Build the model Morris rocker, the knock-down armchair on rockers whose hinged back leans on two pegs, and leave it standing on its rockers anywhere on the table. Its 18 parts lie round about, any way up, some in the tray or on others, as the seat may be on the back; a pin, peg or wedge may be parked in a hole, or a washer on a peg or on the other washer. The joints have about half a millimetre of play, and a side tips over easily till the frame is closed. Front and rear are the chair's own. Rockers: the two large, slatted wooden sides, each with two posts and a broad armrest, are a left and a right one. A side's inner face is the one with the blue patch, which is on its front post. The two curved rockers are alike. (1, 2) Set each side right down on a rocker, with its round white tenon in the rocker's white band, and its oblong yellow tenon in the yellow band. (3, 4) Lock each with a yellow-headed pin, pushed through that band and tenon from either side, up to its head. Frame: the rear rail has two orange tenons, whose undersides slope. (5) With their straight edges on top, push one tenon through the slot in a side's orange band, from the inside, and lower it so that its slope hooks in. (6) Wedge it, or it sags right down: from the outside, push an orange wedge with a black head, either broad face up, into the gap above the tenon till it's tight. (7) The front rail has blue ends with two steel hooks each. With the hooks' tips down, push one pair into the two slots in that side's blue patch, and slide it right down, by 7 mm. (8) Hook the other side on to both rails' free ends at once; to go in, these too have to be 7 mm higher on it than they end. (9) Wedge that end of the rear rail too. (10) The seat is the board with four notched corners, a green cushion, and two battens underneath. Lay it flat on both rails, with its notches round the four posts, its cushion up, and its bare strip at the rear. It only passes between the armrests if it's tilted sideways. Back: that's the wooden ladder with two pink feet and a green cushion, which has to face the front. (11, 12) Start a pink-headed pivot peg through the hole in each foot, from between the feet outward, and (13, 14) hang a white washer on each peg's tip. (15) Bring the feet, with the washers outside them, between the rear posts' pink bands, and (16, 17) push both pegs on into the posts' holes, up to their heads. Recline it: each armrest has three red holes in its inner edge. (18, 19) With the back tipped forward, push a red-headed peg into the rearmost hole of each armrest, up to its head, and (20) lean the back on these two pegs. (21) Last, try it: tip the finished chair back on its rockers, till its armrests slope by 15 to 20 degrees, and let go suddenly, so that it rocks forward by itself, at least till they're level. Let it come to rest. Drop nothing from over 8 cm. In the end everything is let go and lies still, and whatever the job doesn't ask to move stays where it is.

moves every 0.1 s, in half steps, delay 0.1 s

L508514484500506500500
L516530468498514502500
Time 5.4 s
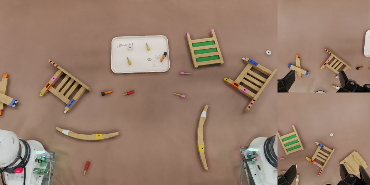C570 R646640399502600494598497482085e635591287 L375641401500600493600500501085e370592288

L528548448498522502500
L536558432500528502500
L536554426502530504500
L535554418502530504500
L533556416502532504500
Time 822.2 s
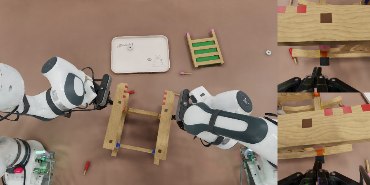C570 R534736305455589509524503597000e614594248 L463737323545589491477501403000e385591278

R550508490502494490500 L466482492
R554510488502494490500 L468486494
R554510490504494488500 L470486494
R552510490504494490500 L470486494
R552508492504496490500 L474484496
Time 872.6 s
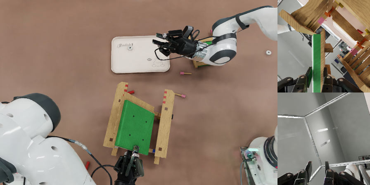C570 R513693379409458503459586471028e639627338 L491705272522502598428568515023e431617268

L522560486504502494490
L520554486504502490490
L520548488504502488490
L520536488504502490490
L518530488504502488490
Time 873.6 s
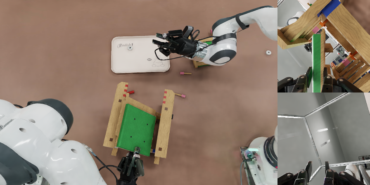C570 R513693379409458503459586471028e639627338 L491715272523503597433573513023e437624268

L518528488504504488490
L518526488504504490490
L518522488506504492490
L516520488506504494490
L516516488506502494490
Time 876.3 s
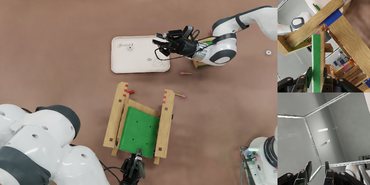C570 R513693379409458503459586470028e639627338 L493719271525499597439577517023e440630265

hold
hold
hold
hold
hold
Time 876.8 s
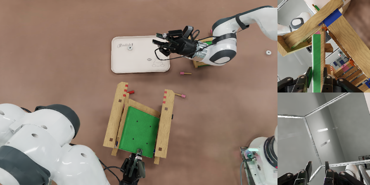C570 R513693379409458503459586470028e639627338 L494719271525500597438577516023e440629266

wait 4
L500504502500500498490
L500506502500502496490
L502508502498502492490
L502512504498504490490
L504512506498504486490
L504512508498504486490
L506512508500504486490
L508510510500504488490
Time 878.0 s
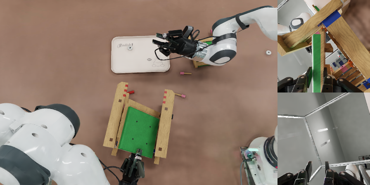C570 R513693379409458503459586470028e639627338 L493720271525500597440579515023e440629266

L508510508500504488490
L510510508500504490490
L512508506500502490490
L512508504500502490490
L514508502500500488490
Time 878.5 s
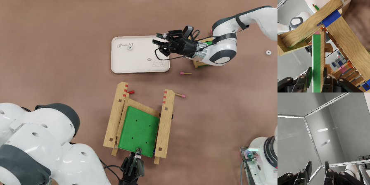C570 R513693379409458503459586470028e639627338 L493721272524500597441580515023e440629266

L516510498500498488490
L516510498500498488490
L516512496500496488490
L516516494500496486490
L514518494500496486490
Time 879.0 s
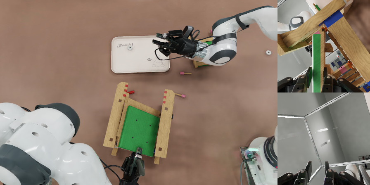C570 R513693379409458503459586470028e639627338 L494720272524500597443581514023e440629266

L510522494500496486490
L508526492500496488490
L506526492500496488490
L506526490502496488490
L506524490502498490490
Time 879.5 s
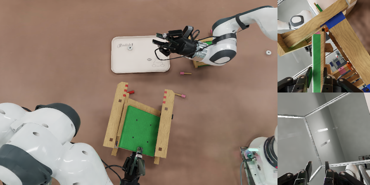C570 R513693379409458503459586470028e639627338 L494721272523501597445583512023e440630266

L508520490502498490490
L508518490502498490490
L508516490502498490490
L508514490504498494490
L504510492
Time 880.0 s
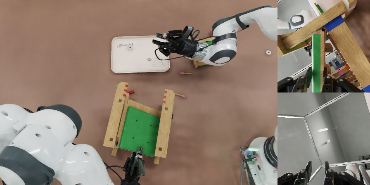C570 R513693379409458503459586470028e639627338 L495723272523501597448585512023e441632266

L502504496
hold
L502496502
L502494502
L502494502
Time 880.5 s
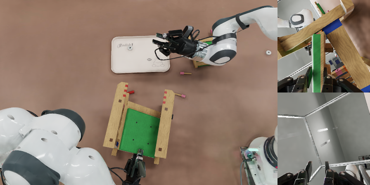C570 R513693379409458503459586471028e639627338 L495724271521498598448585513023e443635264

L502496502
L502496502
L502496502
L502496502
L502496502
L500496502
L498496504
L498496504
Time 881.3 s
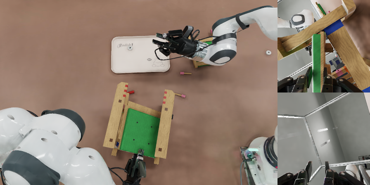C570 R513693379409458503459586470028e639627338 L495724271522498598449585513023e443635264

L498498504498500498490
L496500502
L494502500498500494490
L492506500498502490490
L492508500498500486490
L490510500498500484490
L490512498498500482490
L490514498498498482490
L490516498498498484490
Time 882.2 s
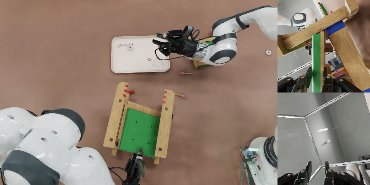C570 R513693379409458503459586470028e639627338 L495724271522498598455589512023e443635264

L490518498498496484490
L490518496498496486490
L490518496500496486490
L492518496500496488490
L492516496500496488490
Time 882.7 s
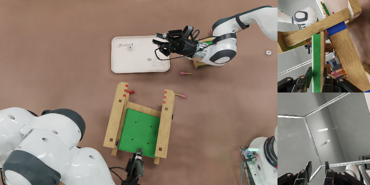C570 R513693379409458503459586470028e639627338 L494725271522498598461591511023e443635264

L492516496500496488490
L492516496500496488490
L492516496500496490490
L492516496500496490490
L492516496500496490490
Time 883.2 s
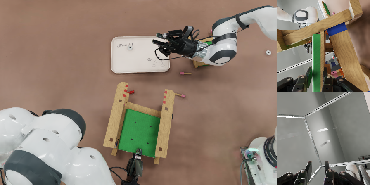C570 R513693379409458503459586470028e639627338 L494726271522498598464593510023e443635264

L492516496500496490490
L492516498500498490490
L492516498500498492490
L492516498500498492490
L492516498500500492490
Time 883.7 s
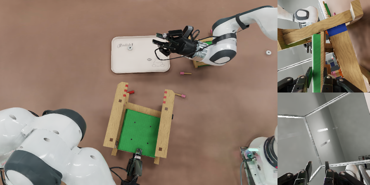C570 R513693379409458503459586470028e639627338 L494726271522498598467594509023e443636264

L492516500500500492490
L494516500500500492490
L494516500500500492490
L494516498500502492490
L494514498500502492490
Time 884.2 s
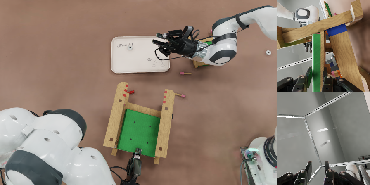C570 R513693379409458503459586470028e639627338 L493727272522498597470595509023e444636264

L496512498500500494490
L498506498500500494490
L500504498500498494490
L500504496498498494490
L500506496498498492490
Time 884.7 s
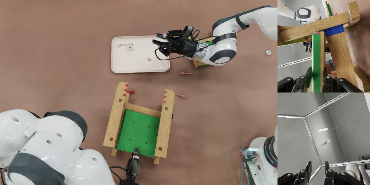C570 R513693379409458503459586470028e639627338 L492729272523497597474596509023e444637263

L500506496498498492490
L500506496498498492490
L500504496500498494490
L502504494
L502502494
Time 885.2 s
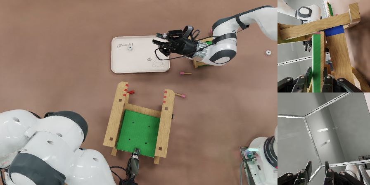C570 R513693379409458503459586470028e639627338 L492730272523497597478597508023e444638263

L502502494
L502502494
L502500496
hold
hold
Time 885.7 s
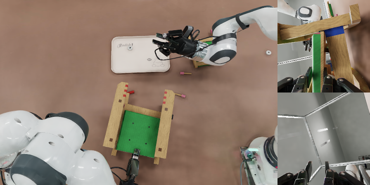C570 R513693379409458503459586470028e639627338 L492730271522496597479597508023e445639263

hold
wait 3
L498500500498498498490
L498502500498498496490
L496504500498498492490
L496508500498500490490
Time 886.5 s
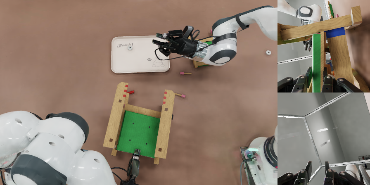C570 R513693379409458503459586470028e639627338 L493730271522496598480598508023e445639263

L496510500498500488490
L496512500498500486490
L496514500496500486490
L496514500496500486490
L498512500496500486490
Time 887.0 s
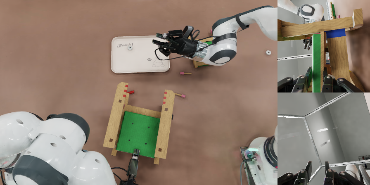C570 R513693379409458503459586470028e639627338 L492732271522496597489599507023e445640262

L498512500498500488490
L498512500498498488490
L500512498498500490490
L500512498498498490490
L500510500498500492490
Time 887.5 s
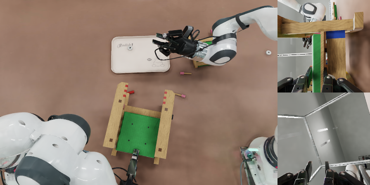C570 R513693379409458503459586470028e639627338 L492733271522496598496600505023e446642262

L498510500498500492490
L498510500498500492490
L500508500498500494490
L500508500498498494490
L500506500
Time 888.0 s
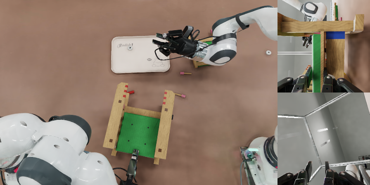C570 R513693379409458503459586470028e639627338 L492734271522496598500600504023e446643262

L500506500
L498504500
L498504500
L498504500
hold
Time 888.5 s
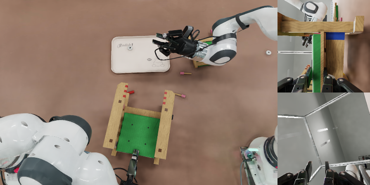C570 R513693379409458503459586470028e639627338 L492735271521496598501600504023e446643261

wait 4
L498500500
L500500500
L500500500500500500516
L500500500500500500516
L500500500500500500516
L500500500500500500511
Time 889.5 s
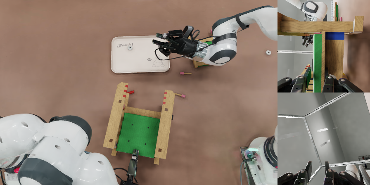C570 R513693379409458503459586470028e639627338 L492735271520495598502600504038e446643261

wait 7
L500502496
L500502494
L498502488
L496502484
L494502474
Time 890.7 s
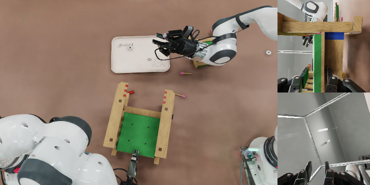C570 R513693379409458503459586470028e639627338 L492734270521495598501600504038e446643260

L492502468
L492504462
L492504460
L492504464
L492504470
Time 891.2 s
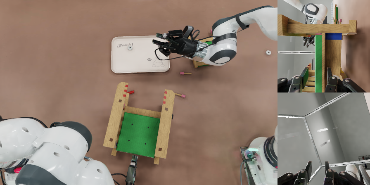C570 R513693379409458503459586470028e639627338 L491735264522496597502600504038e446644257

L492504480
L492502484
L492502484
L492502482
L492502478
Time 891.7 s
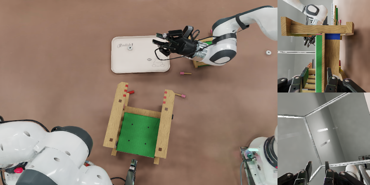C570 R513693379409458503459586470028e639627338 L490735261522495597502600505038e446645254

L494502482
L494502486
L494502492
L494502496
L496502496
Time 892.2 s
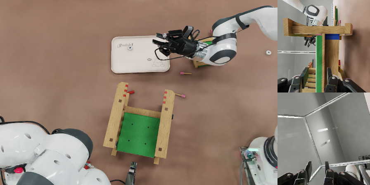C570 R513693379409458503459586470028e639627338 L490735259522495597502600505038e446646253

L496500496
L496502496
hold
hold
L500502504
L500500506
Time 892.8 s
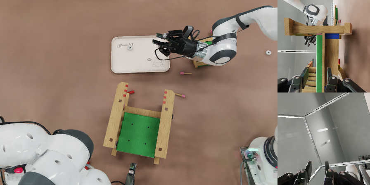C570 R513693379409458503459586470028e639627338 L489735258521495598502600505038e446647253

L500500506
L500500504
hold
hold
hold
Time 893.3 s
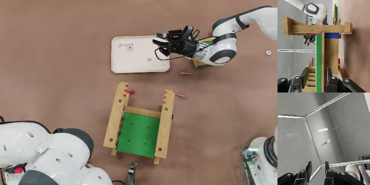C570 R513693379409458503459586470028e638627338 L489735259520496598501600504038e446646254

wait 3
R496508496508498498500 L496476506
R492514490516496496500 L492452510498500500500
R488524484526494494500 L486424516496498498500
R484530480534490492500 L484400524494496498500
R480532478536486492500 L486388528494496496500
R478534480538486490500 L482384536494496496500
R478536482540486490500 L478386540494498496500
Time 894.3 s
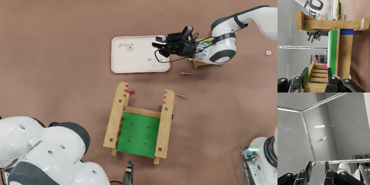C570 R511696376408462496463591482028e636627338 L487722261515498599504600501038e443637258

R478540480542486490500 L476392542494498498500
R482534486532488492500 L482422532
R482538486532488492500 L478428538492498500500
R482542484534486492500 L472430542490496500500
R482546482538486490500 L468422548488494500500
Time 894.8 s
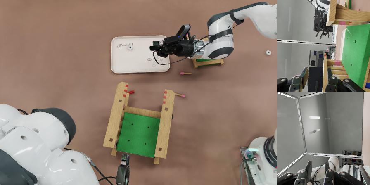C570 R509700372406468485468595497028e633628339 L482707266510501600507600498038e436623264

R484540488530488492500 L476436540490496500500
R482540488532488492514 L474434548488494498500
R484544484534488492514 L468434552488494498500
R482548482538486492514 L460428558486490498500
R486542486530488494500 L470440548488494498500
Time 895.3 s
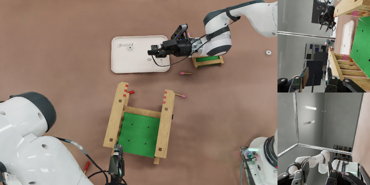C570 R507704370406476476472595512042e630628339 L476697274501508600512599491038e425611269

R486544488532488492500 L466440554488494498500
R486548486534488492500 L460440558488492496500
R486552484538486490500 L452438564486490496500
R488544488530488492500 L464446554490494498500
R486544486532488492500 L462446560490492496500
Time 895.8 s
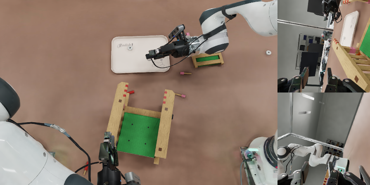C570 R505709367407484468475594525042e628628339 L469690283492518598517597483038e408600270

R486546484534488490500 L456448564490490494500
R486552482538486490500 L448448572486488494500
R490544486532488490500 L460450560492492496500
R490544486532486490500 L458446564494492492500
R490548486534486490500 L452450568494490490500
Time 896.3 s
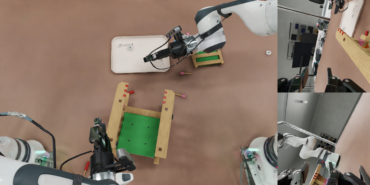C570 R502713364407494463478590539042e625627338 L460686293483528594523594476038e386592259

R490552484538486490500 L446462576488486490500
R492546488532488492500 L460466562490492492500
R492546488532488492500 L460470562488492492500
R492548488534486492500 L456476560486490490500
R490552486538484490500 L448480566482488490500
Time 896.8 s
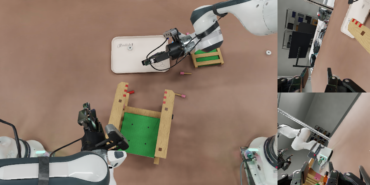C570 R501717361409504459480583552042e622625336 L451683305473535590532591474038e371592246

R492546490530486492500 L462482552484492492500
R490546488532486492500 L460480554484492490500
R492548488534486490500 L456482554482492490500
R492554488538486490500 L450482564480490488500
R494546490530488492500 L460482550484494490500
